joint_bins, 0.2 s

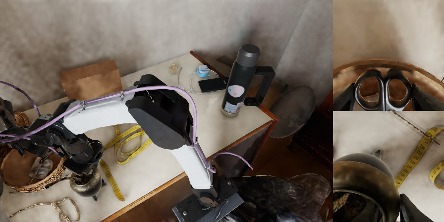R joints 48 113 88 -64 3 17, 254 48 98, 4 -3 -100, 51 -86 5, 19. L joints -2 117 84 -44 21 52, 428 147 82, 20 -37 -91, -84 -54 3, 58. Camera -137 16 712, 57 -36 -74, -52 -85 1

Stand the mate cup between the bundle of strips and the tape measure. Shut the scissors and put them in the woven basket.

128 129 130 126 128 128 18 128 128 129 128 128 129 133
